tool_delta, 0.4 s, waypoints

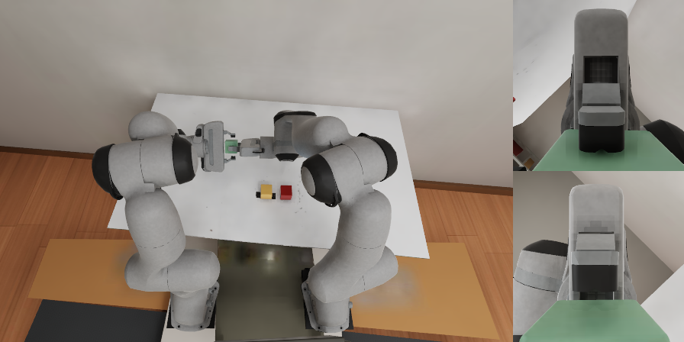R -88 892 615, -100 0 1, 1 71 70, 47. L -84 891 614, 100 0 -1, 1 -70 71, 77. Camera 1067, 1 87 49, 100 -1 0

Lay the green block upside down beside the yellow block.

R500498497501499499493 L501500464500500500501
